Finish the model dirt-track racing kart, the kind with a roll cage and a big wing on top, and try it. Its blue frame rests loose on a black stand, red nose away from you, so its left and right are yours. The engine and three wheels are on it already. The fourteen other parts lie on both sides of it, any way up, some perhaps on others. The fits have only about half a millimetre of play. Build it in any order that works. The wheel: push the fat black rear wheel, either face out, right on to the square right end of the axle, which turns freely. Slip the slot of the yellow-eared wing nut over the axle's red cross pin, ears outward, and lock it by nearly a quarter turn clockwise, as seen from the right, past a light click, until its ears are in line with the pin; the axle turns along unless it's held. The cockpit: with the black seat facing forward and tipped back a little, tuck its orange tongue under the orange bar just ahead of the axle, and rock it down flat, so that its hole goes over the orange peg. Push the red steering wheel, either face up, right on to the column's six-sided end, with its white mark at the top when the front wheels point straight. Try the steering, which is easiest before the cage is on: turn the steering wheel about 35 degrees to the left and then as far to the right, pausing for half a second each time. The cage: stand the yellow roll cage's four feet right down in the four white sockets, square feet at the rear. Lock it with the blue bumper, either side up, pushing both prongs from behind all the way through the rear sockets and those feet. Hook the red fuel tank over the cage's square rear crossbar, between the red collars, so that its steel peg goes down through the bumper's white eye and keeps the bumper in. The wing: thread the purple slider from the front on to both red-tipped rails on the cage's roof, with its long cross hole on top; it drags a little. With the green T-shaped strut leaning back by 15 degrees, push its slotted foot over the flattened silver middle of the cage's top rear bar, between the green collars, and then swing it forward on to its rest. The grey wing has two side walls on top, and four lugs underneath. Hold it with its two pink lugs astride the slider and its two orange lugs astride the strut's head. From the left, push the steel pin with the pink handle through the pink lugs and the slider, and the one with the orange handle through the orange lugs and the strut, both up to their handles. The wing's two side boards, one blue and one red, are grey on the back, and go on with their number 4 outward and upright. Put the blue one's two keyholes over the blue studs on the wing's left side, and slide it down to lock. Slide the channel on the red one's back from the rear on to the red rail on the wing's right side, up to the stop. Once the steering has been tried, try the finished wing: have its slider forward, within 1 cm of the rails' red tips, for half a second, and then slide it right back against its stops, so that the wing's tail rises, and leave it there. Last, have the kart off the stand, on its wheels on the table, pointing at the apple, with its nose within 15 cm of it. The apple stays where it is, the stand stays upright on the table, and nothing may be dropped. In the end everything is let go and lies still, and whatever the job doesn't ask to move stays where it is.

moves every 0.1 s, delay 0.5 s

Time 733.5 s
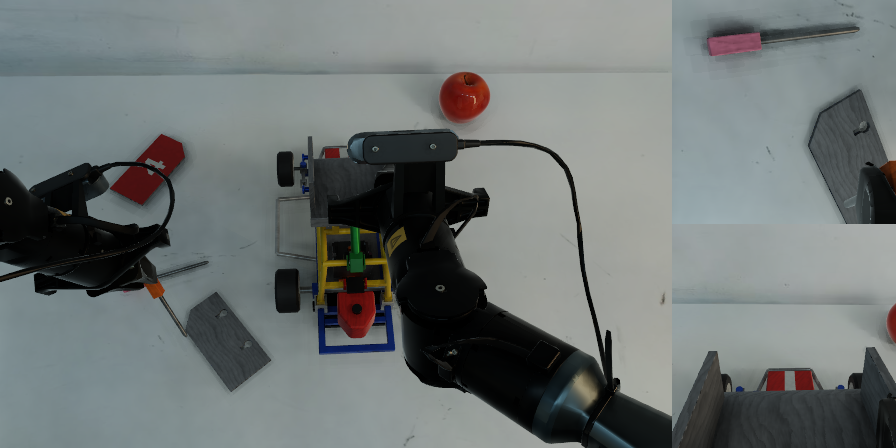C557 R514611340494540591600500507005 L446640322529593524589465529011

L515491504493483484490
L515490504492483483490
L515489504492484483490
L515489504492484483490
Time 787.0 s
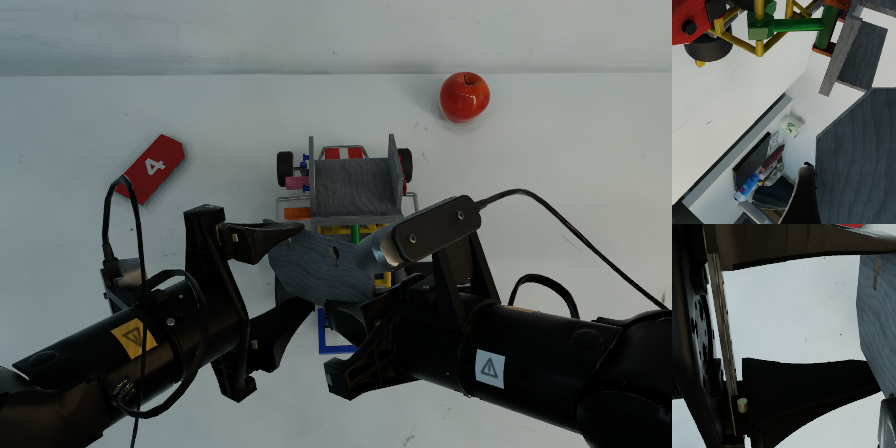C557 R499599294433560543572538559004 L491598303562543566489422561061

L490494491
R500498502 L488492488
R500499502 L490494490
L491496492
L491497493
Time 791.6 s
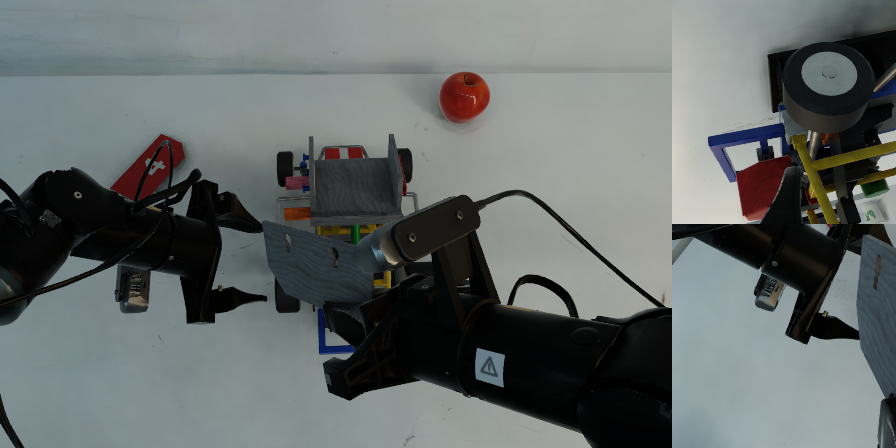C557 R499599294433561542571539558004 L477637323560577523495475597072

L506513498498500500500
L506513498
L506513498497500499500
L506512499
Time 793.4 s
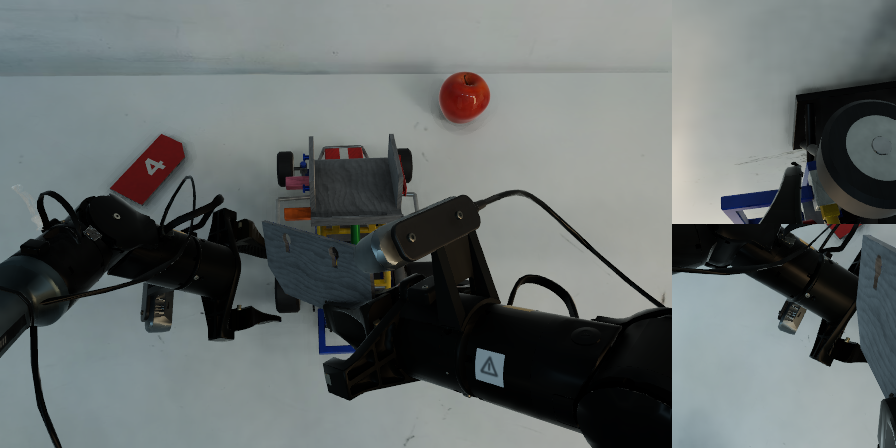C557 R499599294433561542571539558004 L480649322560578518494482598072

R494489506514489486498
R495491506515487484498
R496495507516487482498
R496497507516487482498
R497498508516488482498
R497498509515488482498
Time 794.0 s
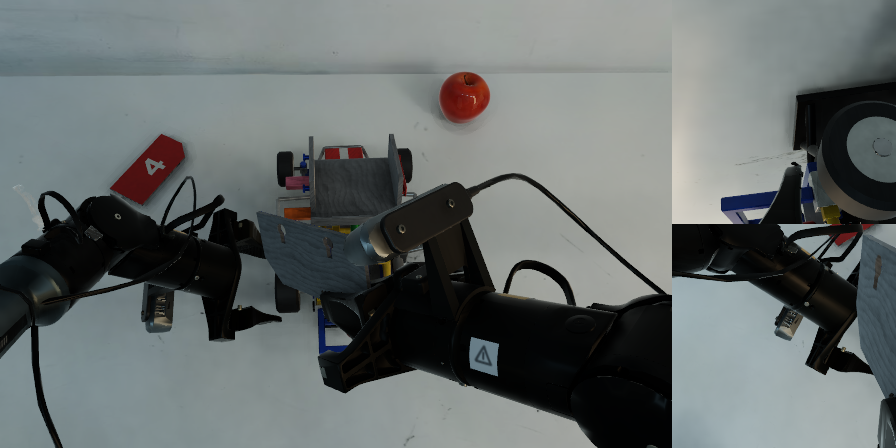C557 R498597295434561543571532563004 L480650322560578518494482598072

R498499510515488482498
R498499510515488481498
R498500510515489481498
R498500510515489481498
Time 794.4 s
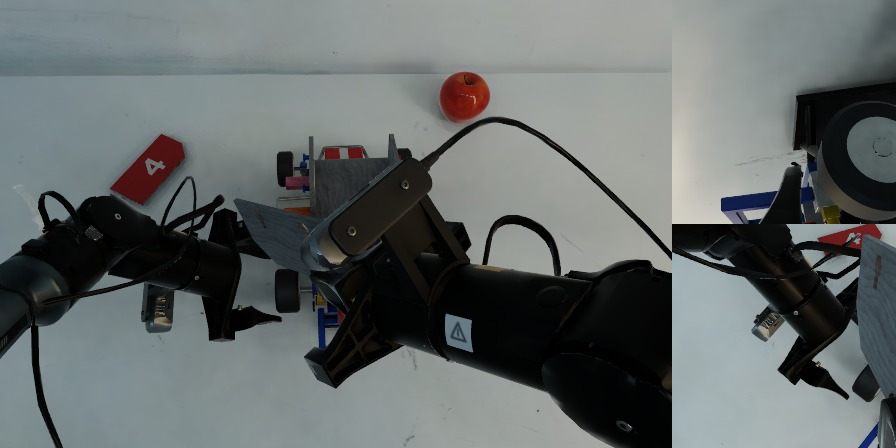C557 R496595299439564546565508575004 L480650322560578518494482598072

R499500511515489481498
R499500511515489481498
R499500511515489481498
R499500511515489481498
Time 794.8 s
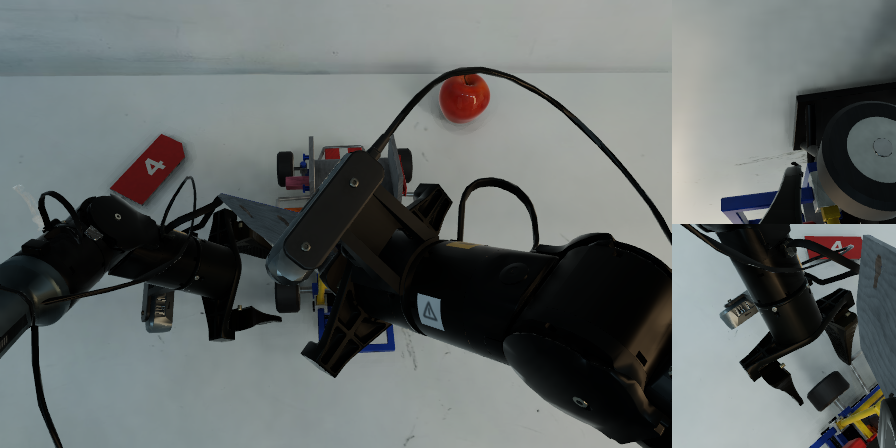C557 R495594303445567550554483582004 L480650322560578518494482598072

R499500512514490481498
R499500512514490480498
R499500512514490480498
R499500511514490480498
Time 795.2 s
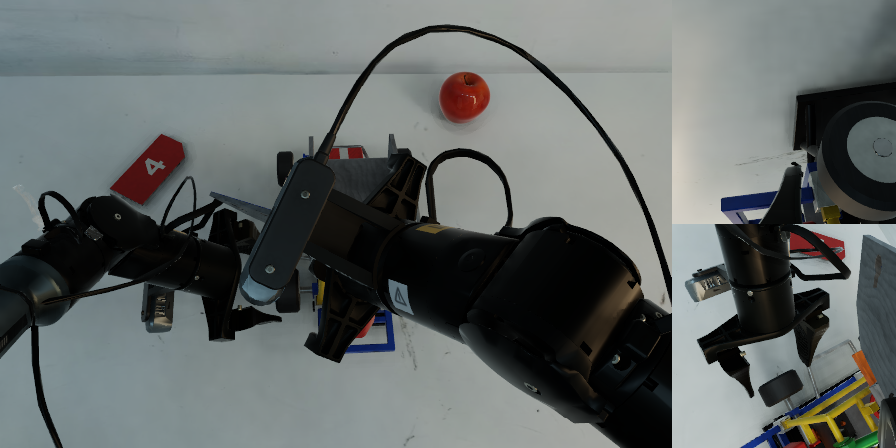C557 R494594308453568556536457583004 L480650322560578518494482598072

R499500511513490480498
R499499511513491480498
R500499507509494486498
R501499506508495487498
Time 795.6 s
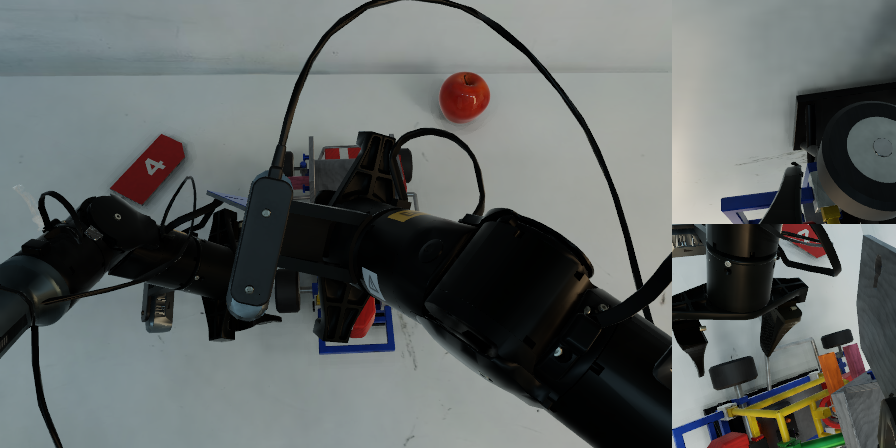C557 R493595313458567561519440578004 L480650322560578518494482598072

R501498506508495487498
R500498506508495487498
R500499506508495486498
R500499506508495485498
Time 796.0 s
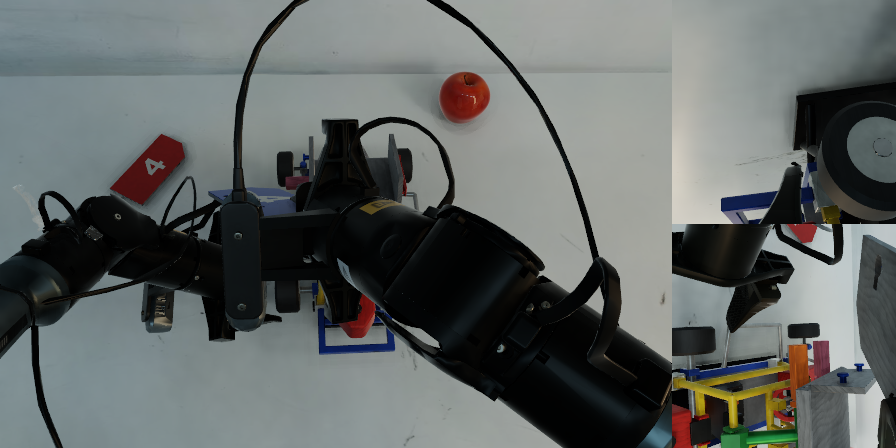C557 R492595317465565567497428569004 L480650322560578518494482598072

R500499506508495485498
R501498503505496490498
R501498500503498495498
R501498499
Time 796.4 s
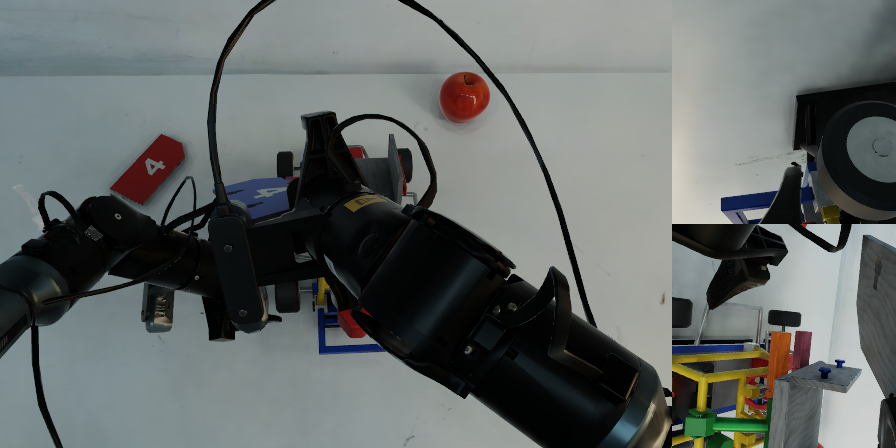C557 R492595320469563571483423561004 L480650322560578518494482598072

R501498499
R501498498
R501498498
R501499498
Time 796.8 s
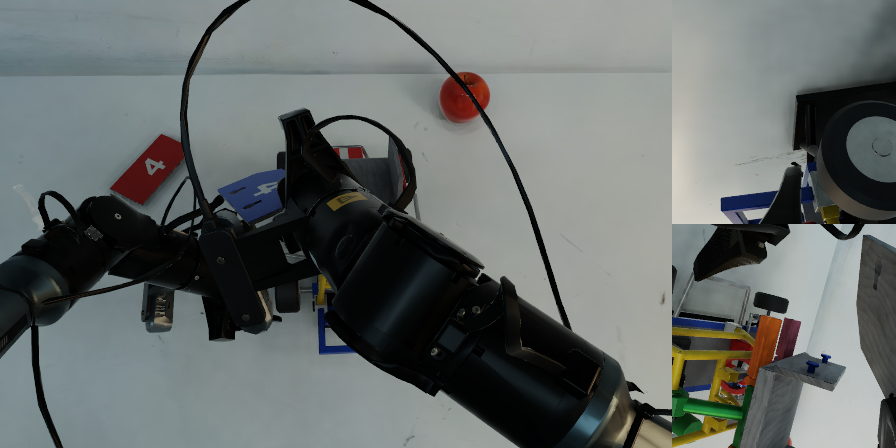C557 R492595322473562574470422554004 L480650322560578518494482598072

R501499498
R502499499
R502499499
hold
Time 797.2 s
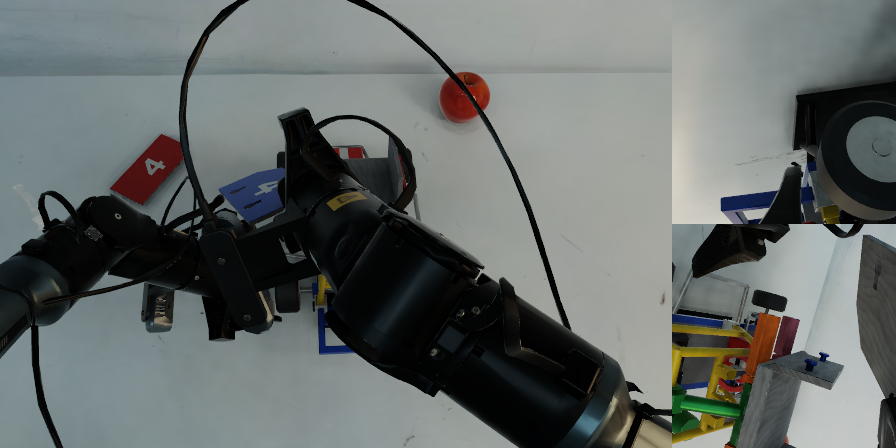C557 R492595322473561574469421554004 L480650322560578518494482598072

R500499504504498493498
R499498508508495487498
R497499511510493482498
R496501513511492479498
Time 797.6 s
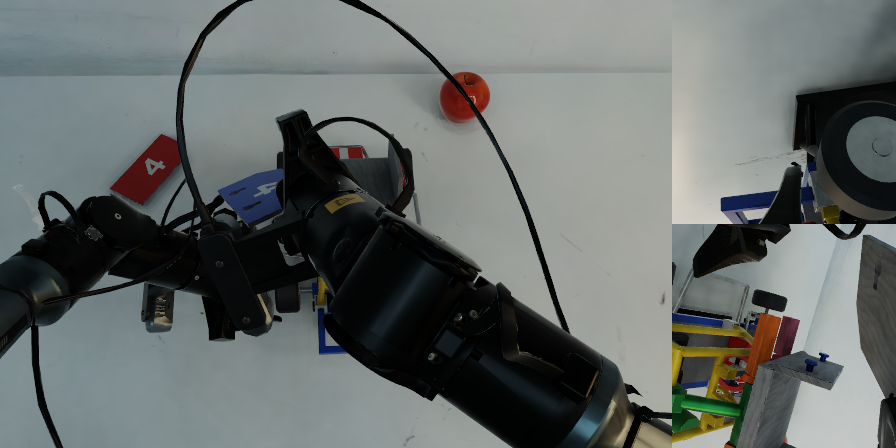C557 R492595322473561574468422553004 L480650322560578518494482598072

R496502513511492478498
R496502513511493478498
R495502513511493478498
R495501512511493478498
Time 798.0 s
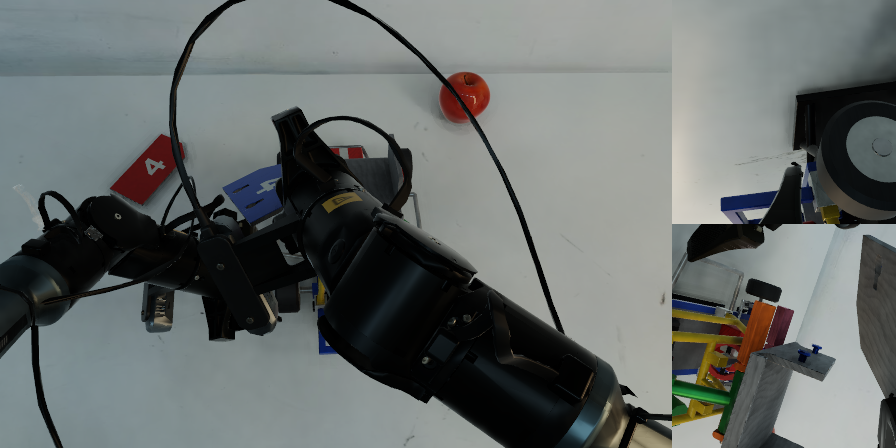C557 R492594323476559577461422548004 L480650322560578518494482598072

R495502512511493478498
R495501511511493478498
R495501511510494478498
R494501511510494478498
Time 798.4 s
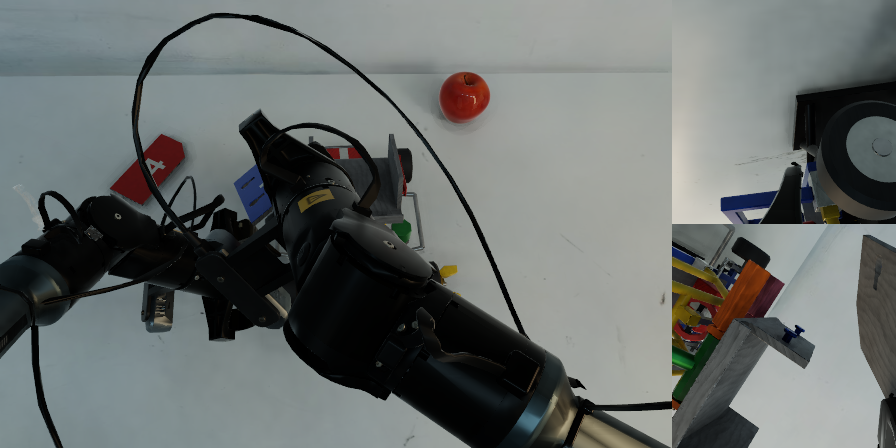C557 R491594327482554582439428534004 L480650322560578518494482598072

R494501510510494477498
R495502509510494477498
R494502509510495477498
R494503509510495477498
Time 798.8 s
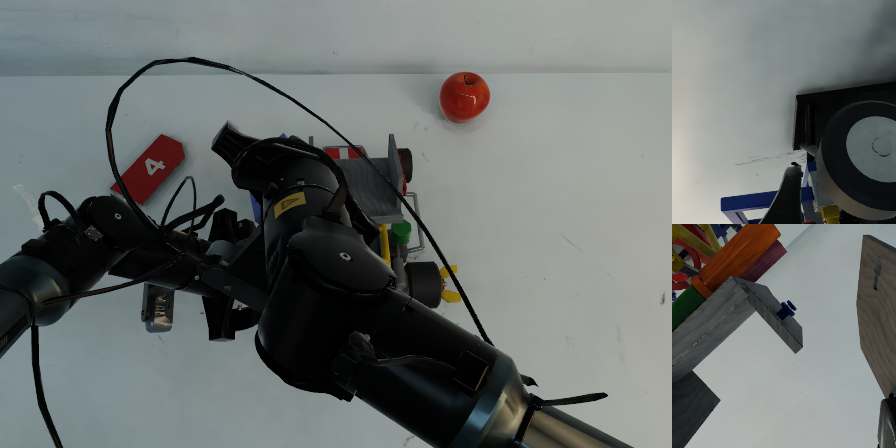C557 R489594330487547587421441520004 L480650322560578518494482598072

R493504508510495476498
R494505508510495476498
R493506507510495476498
R493509507510495476498
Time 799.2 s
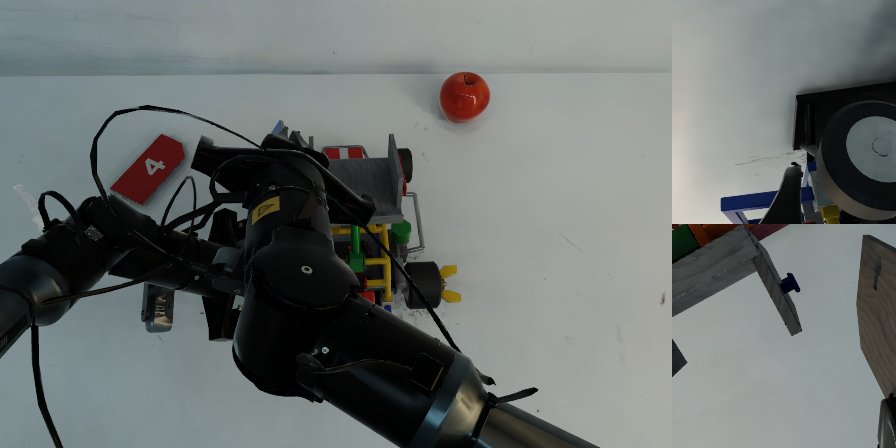C557 R487594333491540591409460508004 L480650322560578518494482598072

R494513506509494477498
R495516505508494479498
R495515504506495483498
R498512503504496488498
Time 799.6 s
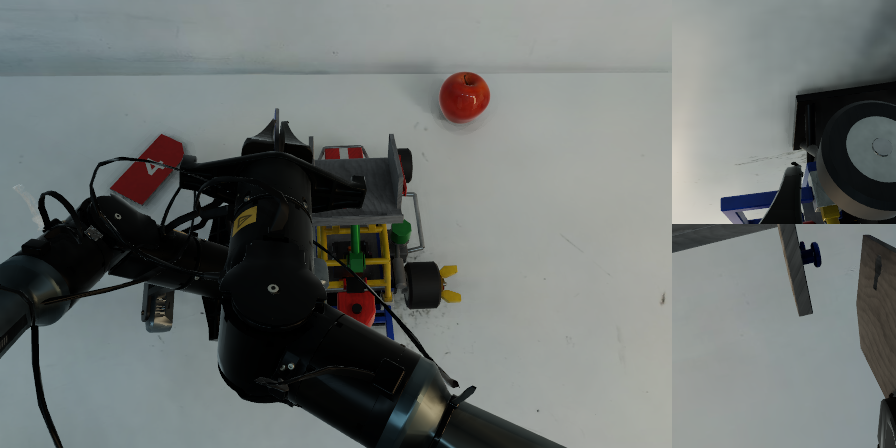C557 R485594335494531595401483499004 L480650322560578518494482598072

R502509503502497492498
R505508502501498494498
R507505502501498496498
R507501502
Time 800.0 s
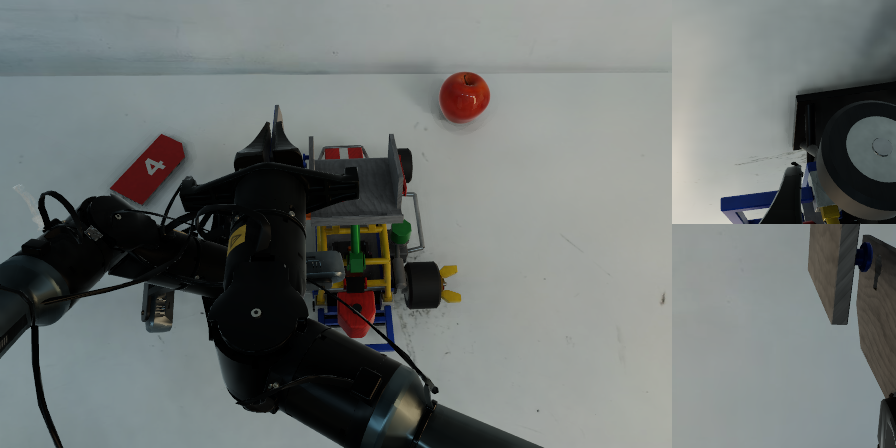C557 R484597337494522597400507493004 L480650322560578518494482598072

R506499503
R504499503
R503499502
R503499502
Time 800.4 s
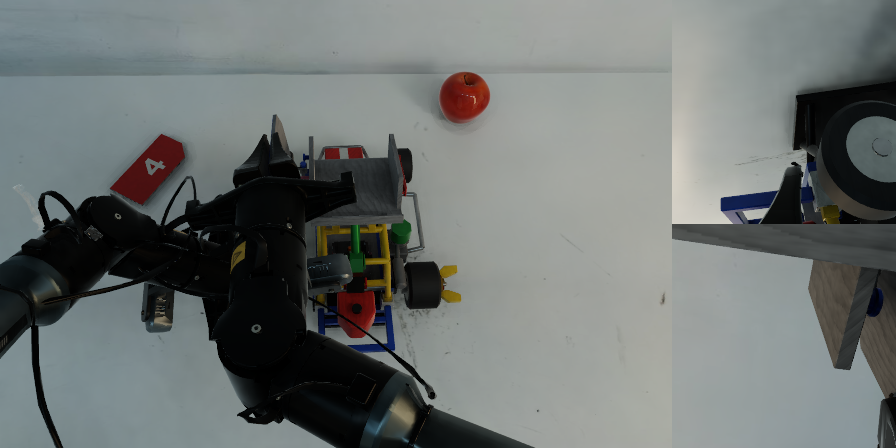C557 R484601337492521597402516488004 L480650322560578518494482598072

R503499502
R502499502
hold
hold
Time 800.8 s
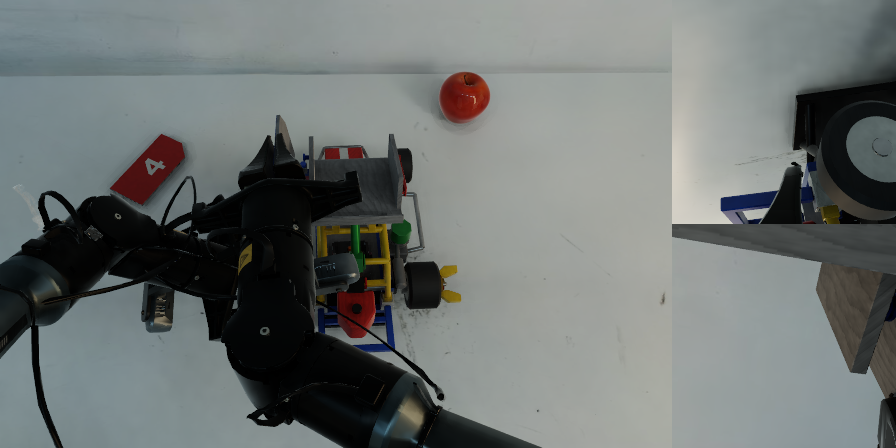C557 R485601337491520598402518488004 L480650322560578518494482598072

hold
hold
R501501500 L504505501
R502501500501501500498 L507510502
R503501500 L509512502
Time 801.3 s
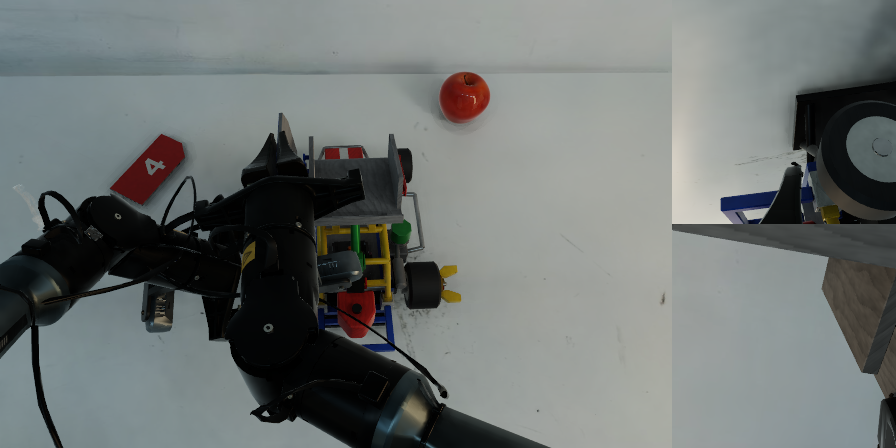C557 R485601337492520598402518488004 L480650322560578518494482598072

R503501500 L508511502
R503501500 L507509502
R503500500 L506508501
R503500500 L505508501
R502500500 L505507502
L506507501
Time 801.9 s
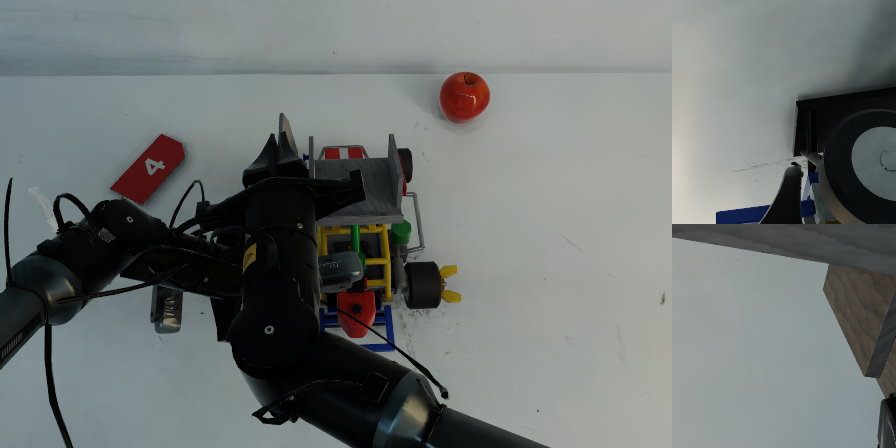C557 R486601337492519598402518488004 L482652322560578518494482598072

L504505501
L502502501
hold
hold
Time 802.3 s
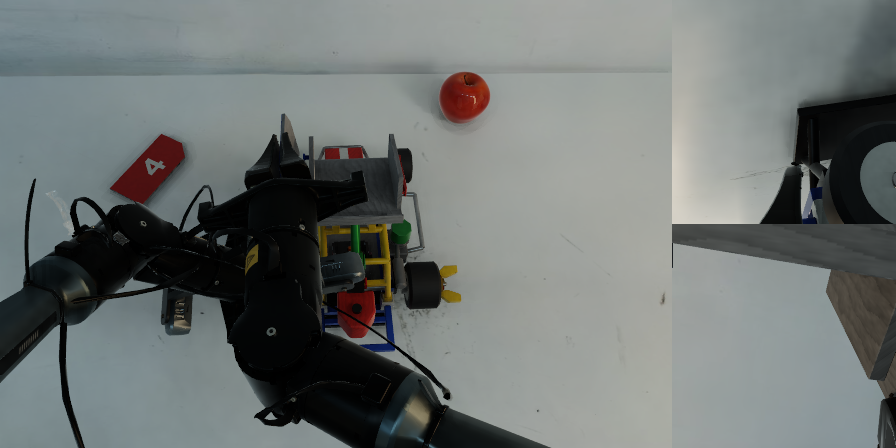C557 R486601337492519598402518488004 L484655323560578518494482598072

L500500500500501500460
L500500500500501500460
L500500500500500500460
L500500501501500500460
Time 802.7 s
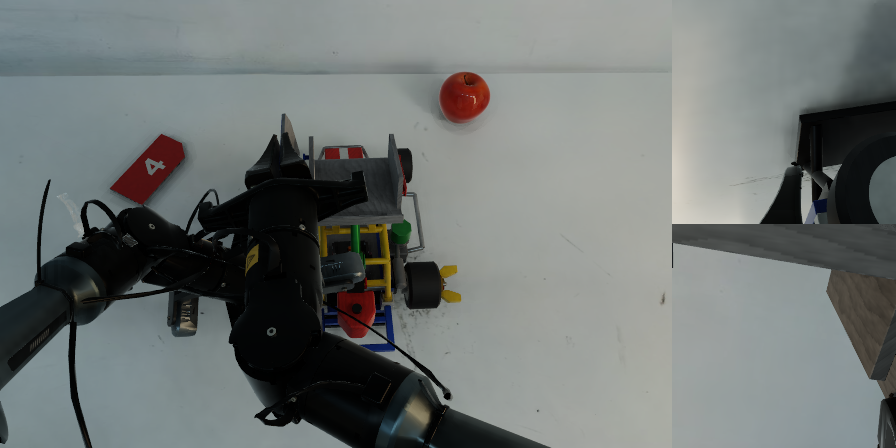C557 R486601337492519598402518488004 L485656323560578518494482598072

L500500501501500500460
L500500500500500500460
R501500500501500500498
R503500499
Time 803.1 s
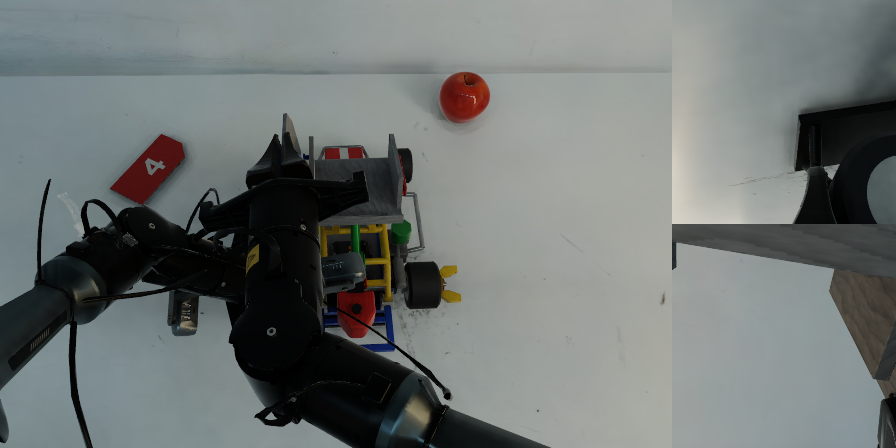C557 R486601337492519598402518489004 L485656323560578518494482598054

R504500499
R504499500
R503498500
R503499500
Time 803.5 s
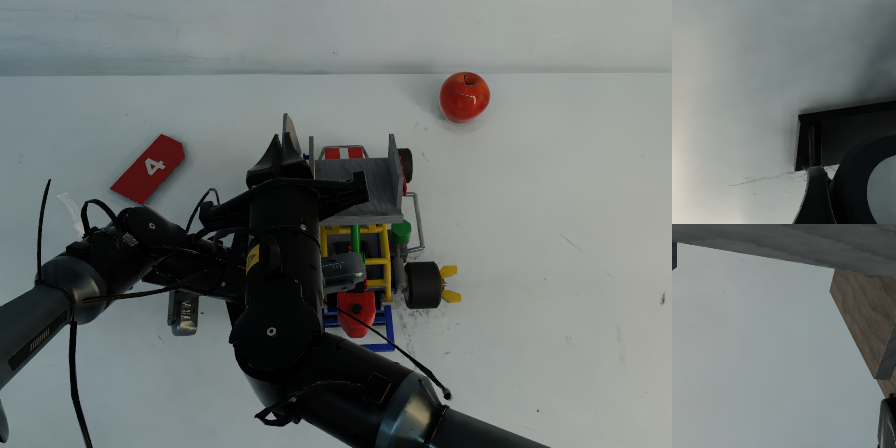C557 R486601337492519598402518489004 L485656323560578518494482598054

R502499501
R502499501
R502498501
R502497501
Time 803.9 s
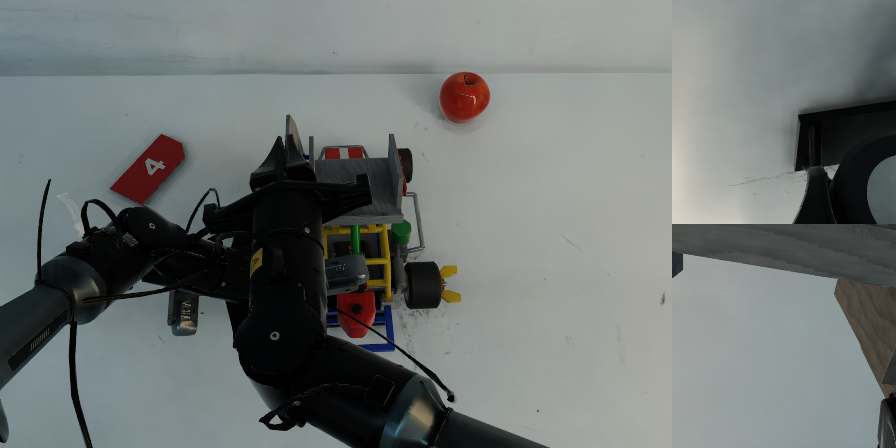C557 R487601337492518598402518489004 L485656323560578518494482598054

R501497501
R501497502
R503498502500501504498
R505498502500502508498
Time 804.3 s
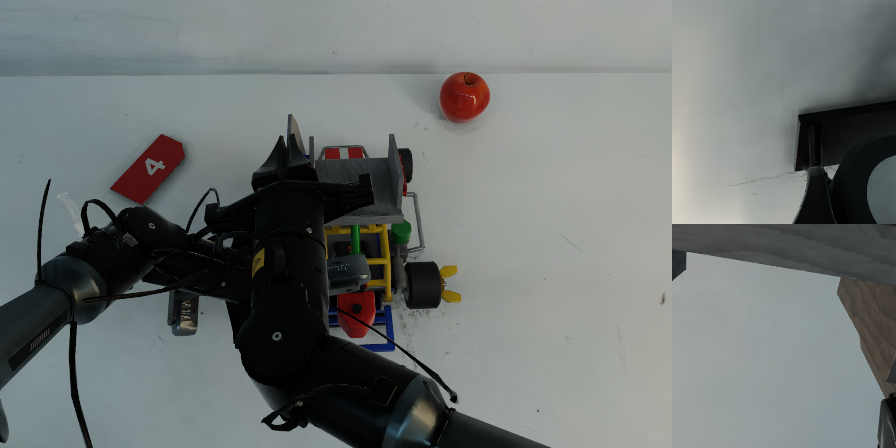C557 R488601337493518598402517489004 L485656323560578518494482598054

R507498501499503511498
R508499501499504511498
R508499501500504510498
R508500501500504510498
R508500501500503507498
R507500501500502504498
R506500501
R505500501
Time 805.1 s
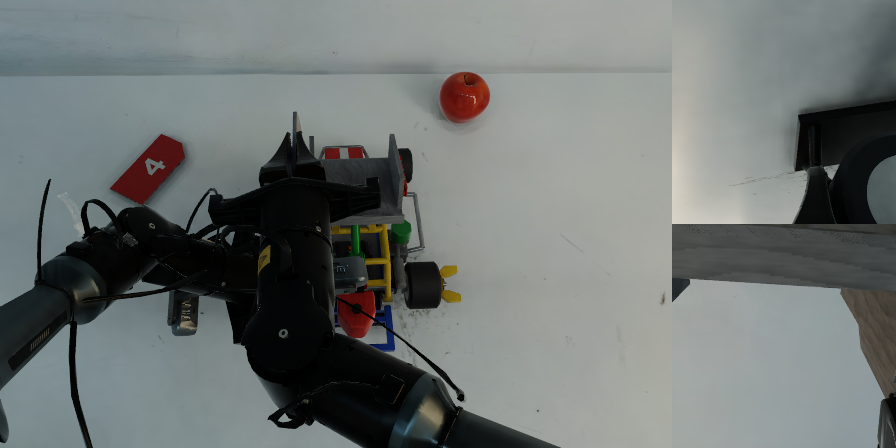C557 R489600337493518598401507492004 L485656323560578518494482598054

R504500501
R504501501
R504501501
R503501501
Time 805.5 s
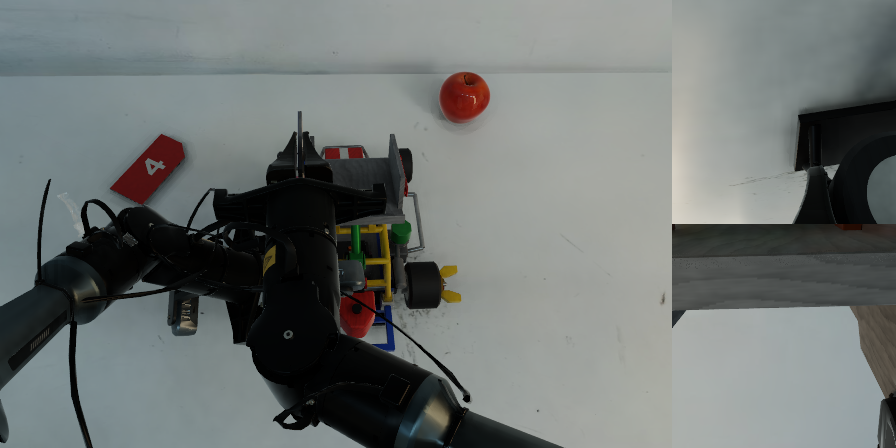C557 R490600337494518598400498494004 L485656323560578518494482598054

R503501502
R503501502
R502501501
R502501501
R502501501
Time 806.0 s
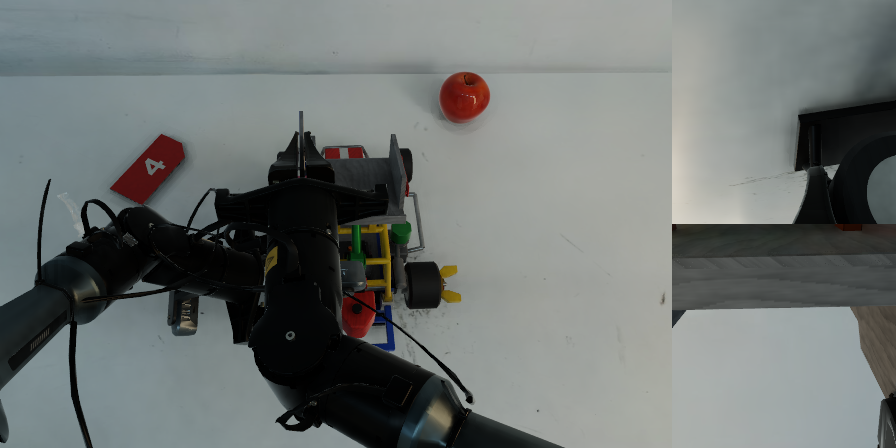C557 R491600337494518598400498494004 L485656323560578518494482598054

R502501501
R500500501500499495498
R499500502500498491498
R497499502500497488498
R497498502500496487498
R502499503500499496498
R506499503500502505498
R510499503499504511498
R512499502499505513498
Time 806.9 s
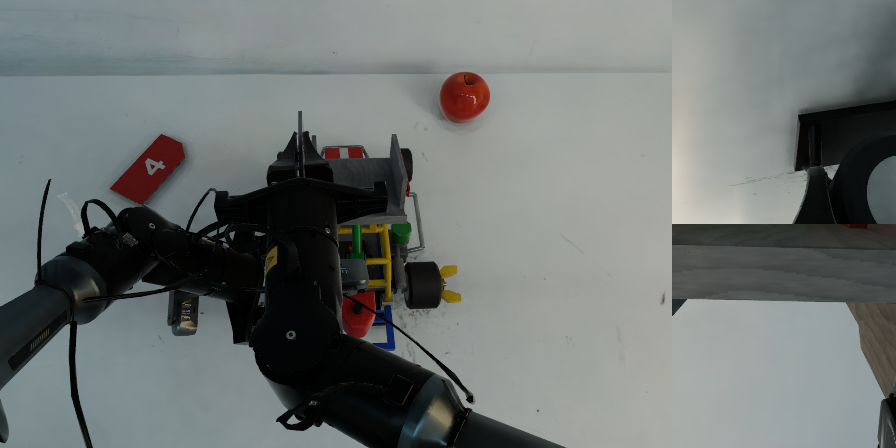C557 R490600337493518598400503492004 L485656323560578518494482598054

R510500502499504509498
R509500502500503505498
R508500502500503502498
R507500502
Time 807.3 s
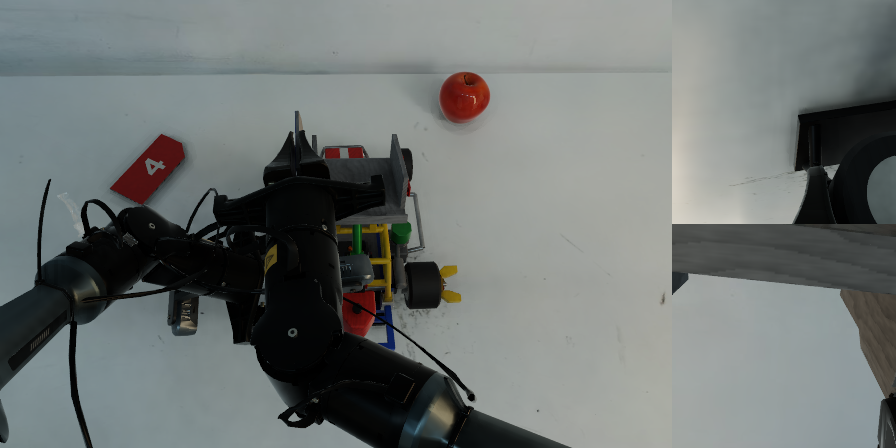C557 R490600337492518598401507490004 L485656323560578518494482598054

R507500502
R507500501
R507500502
R506500502
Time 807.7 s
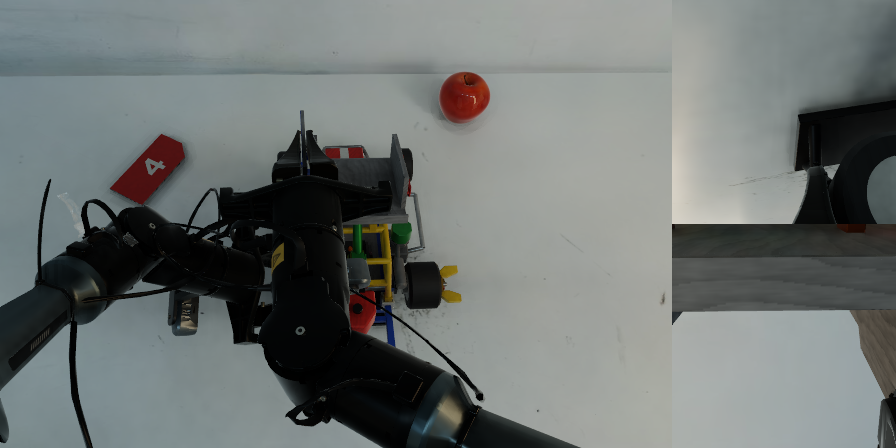C557 R491600338492518598400497493004 L485656323560578518494482598054

R506500501
R506500501
R505500501
R505500501
R502499501500500495498
R500498501500499491498
R497498501500497487498
R495497501500496486498
R496497500501498490498
R498497500502499495498
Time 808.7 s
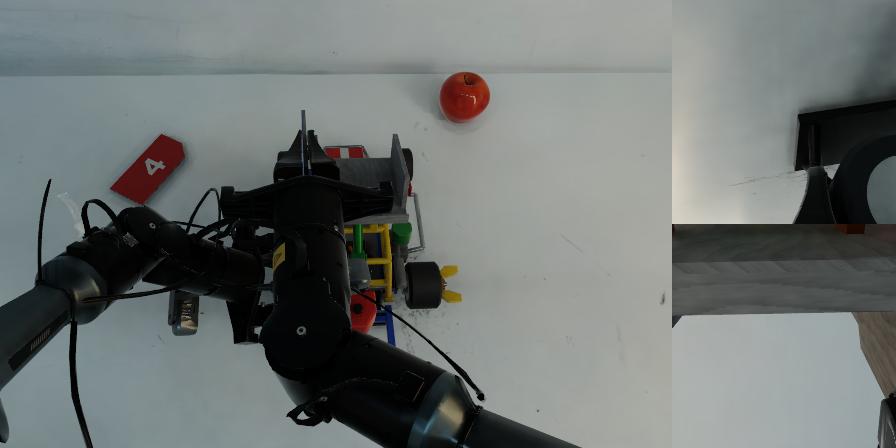C557 R491600338492518598400497493004 L485656323560578518494482598054

R499497500
R499498500500500498498
R499499500
R499499501499500498498
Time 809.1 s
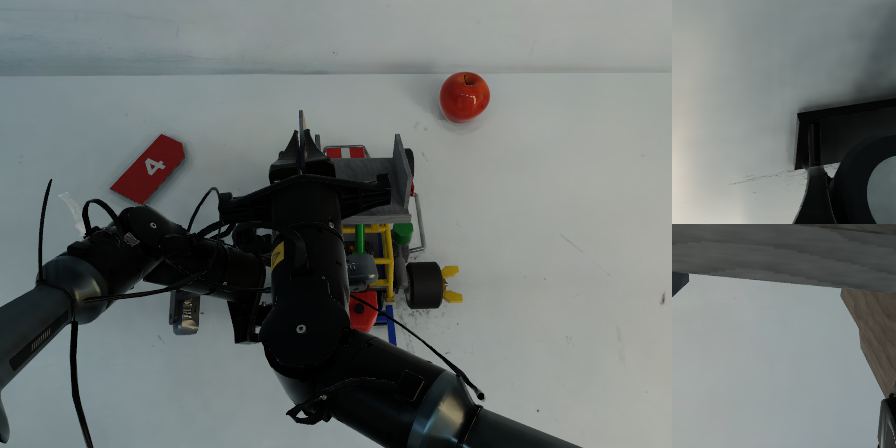C557 R491600338491519598401508490004 L486656323560578518495482598054

R500499502
R500499502501500499498
R500499501
R500498501502500500498
R500498501
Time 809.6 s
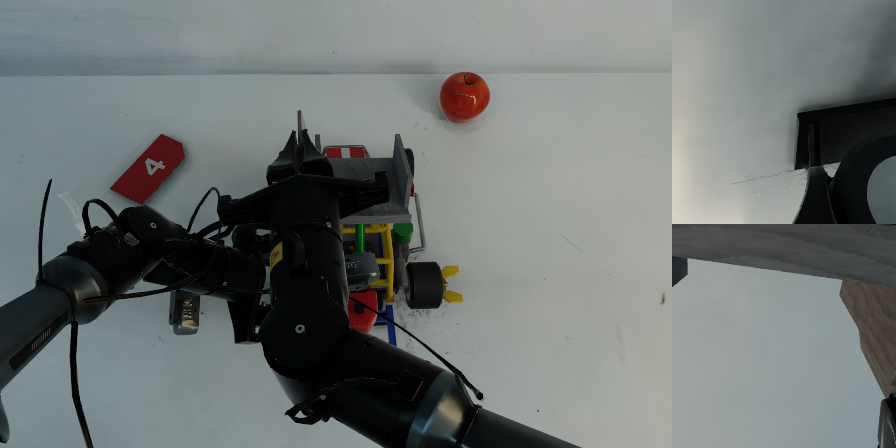C557 R490600338491519598401511489004 L486656323560578518495482598054

R500497501500501500498
R500498501
hold
R496501499
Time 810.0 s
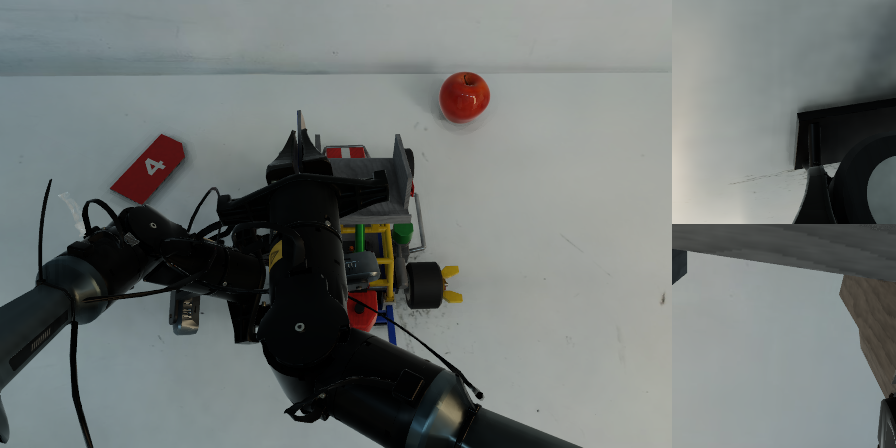C557 R490600338491519598401511489004 L486656323560578518495482598054

R496502499
R496502499
R497501498
R497501498
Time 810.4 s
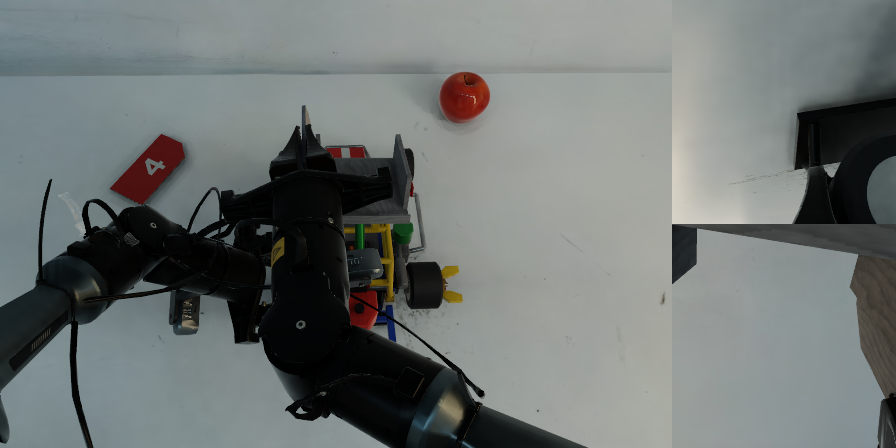C557 R491599338493518598401512490004 L486656323560578518495482598054

R497501499
R497501499
R497501499
R497501499
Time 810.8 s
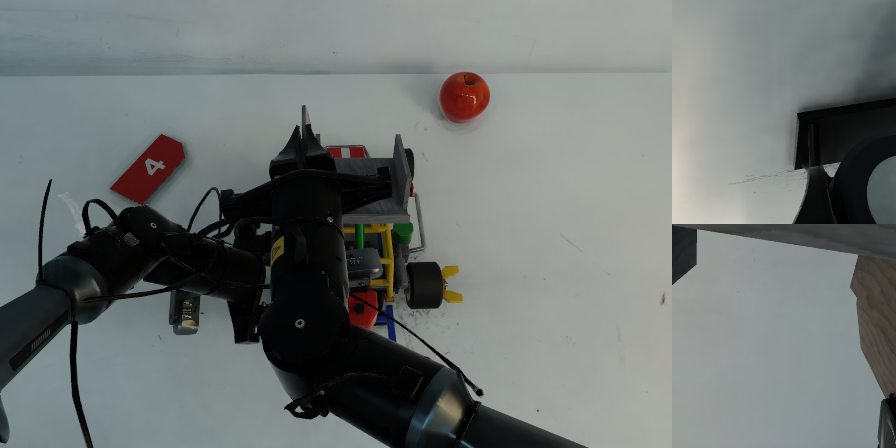C557 R491599338493519598401512491004 L486656323560578518495482598054

R497501499
R498501499
R498501499
R498501499
R498501499
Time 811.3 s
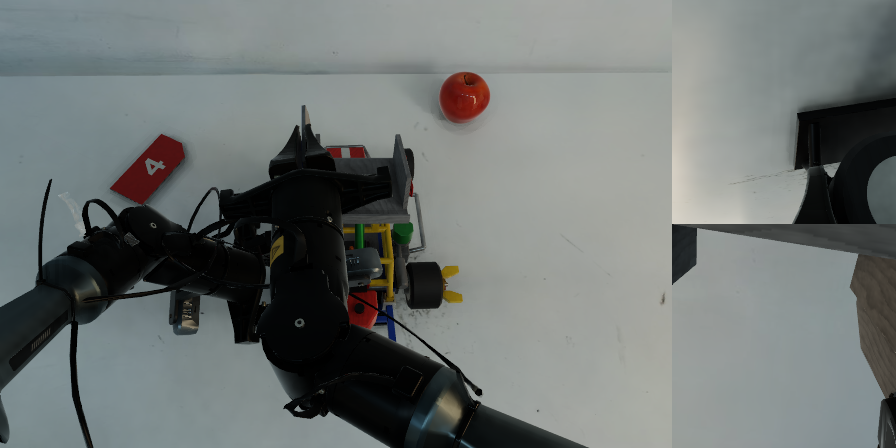C557 R491599338493519598401512490004 L486656323560578518495482598054

R498501499
R498501499
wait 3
R502501499500501505498
R504501499500502510498
R507501499500503513498
R509499499501504514498
R507497499501502510498
R504496500501501506498
R503494500
R502493500
R502493500
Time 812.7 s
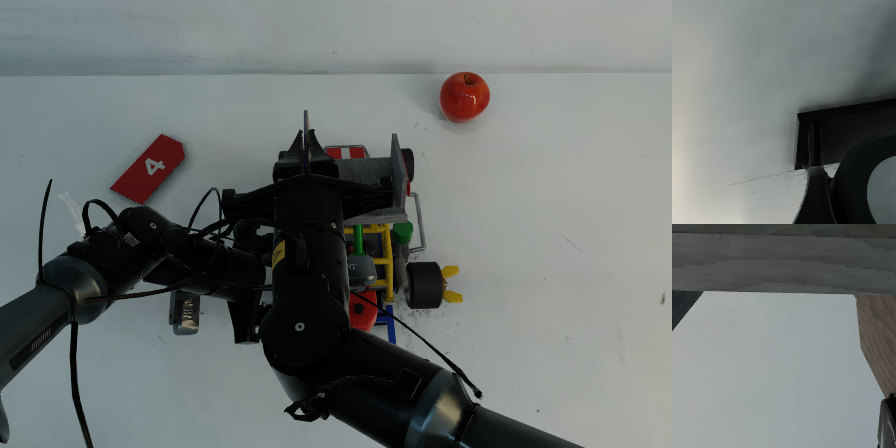C557 R492601338494519598400502493004 L486656323560578518495482598054

R502493501
R502494501
R502495501
R501496500
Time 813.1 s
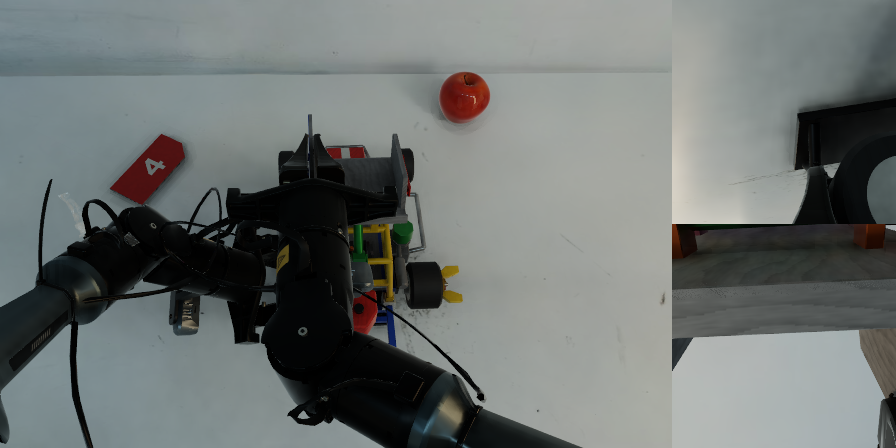C557 R493601338495519598400496495004 L486656323560578518495482598054

R500498500
hold
hold
hold
hold
